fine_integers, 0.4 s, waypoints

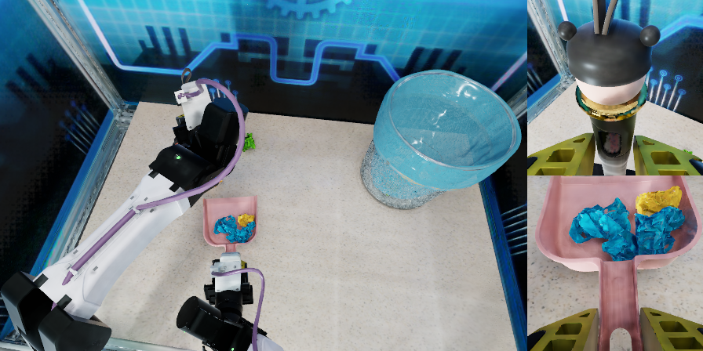R 281 93 54, 83 17 -53, 19 -98 -1, 24. L 538 196 277, 78 50 -38, 52 -85 -5, 23. Camera 174 -8 763, 45 7 -89, 13 -99 -1
28091,9295,5373,-26547,-2508,-14638,2433,53821,19587,27686,-22808,-6059,-14993,2281

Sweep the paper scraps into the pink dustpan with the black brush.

31626,10277,4862,-26045,-5713,-11847,0,56346,22226,25051,-21974,-7059,-15245,0
